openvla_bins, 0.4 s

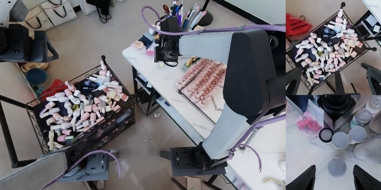R 103 -199 617, -5 -16 99, 100 -3 4, 51. L -282 -104 312, -3 -3 100, 100 -2 3, 90. Camera 665, 3 -41 -91

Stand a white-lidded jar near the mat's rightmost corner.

129 131 135 128 128 128 143 128 128 128 128 128 128 255
